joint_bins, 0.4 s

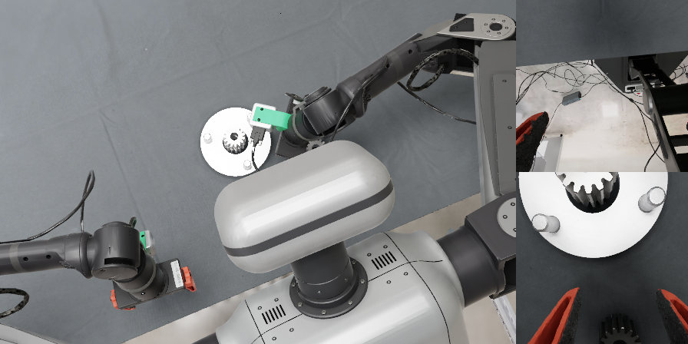R joints 14 147 -47 -40 -85 51, 315 -84 65, 18 21 -96, 78 -63 0, 55. L joints -28 129 -19 -1 87 -102, 129 229 166, -29 -4 -96, -11 -99 7, 97. Camera 67 83 1316, 16 -7 -98, -40 -92 0

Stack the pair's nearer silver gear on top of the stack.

120 109 144 120 127 126 147 128 128 128 128 128 128 255
